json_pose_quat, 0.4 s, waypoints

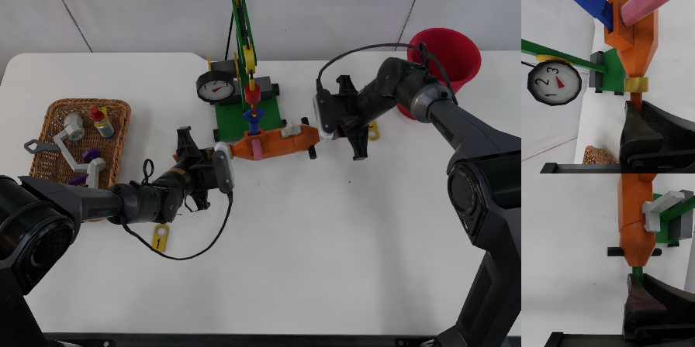R 426 -164 128, 14 34 -93, 97 14 20, 14. L 389 88 99, 72 -29 -63, -69 -17 -70, 16. Camera -8 -24 853, 43 1 -90, -1 -100 -2
{"right": {"position": [0.426, -0.164, 0.128], "rotation": [0.055, -0.632, -0.752, -0.179], "gripper": 0.014}, "left": {"position": [0.389, 0.088, 0.099], "rotation": [0.159, -0.653, 0.624, -0.399], "gripper": 0.016}}

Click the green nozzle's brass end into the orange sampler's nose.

{"right": {"position": [0.424, -0.162, 0.128], "rotation": [0.063, -0.630, -0.752, -0.181], "gripper": 0.000}, "left": {"position": [0.388, 0.090, 0.099], "rotation": [0.160, -0.653, 0.624, -0.399], "gripper": 0.000}}
